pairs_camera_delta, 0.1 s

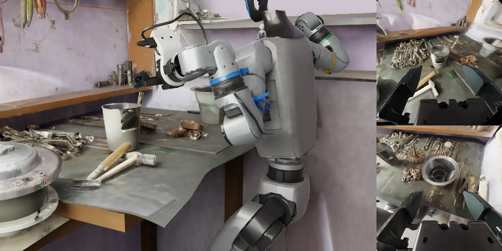R 227 -206 1301, -77 59 26, 20 -16 97, 82. L -76 -97 860, -52 11 85, 82 -19 53, 82. Camera 272, -1 -98 -21

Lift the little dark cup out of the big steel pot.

R: position x=-13 y=+2 z=+2 rotation rx=+0.4 ry=-2.9 rz=+0.8
